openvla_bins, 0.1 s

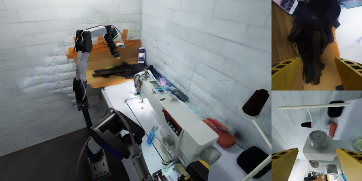R 222 278 481, 79 -40 47, 2 78 63, 93. L -156 -300 1215, 38 69 61, 22 57 -79, 84. Camera 680, 0 -80 -60

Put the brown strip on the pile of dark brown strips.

128 128 128 128 128 128 255 128 127 128 128 128 128 231
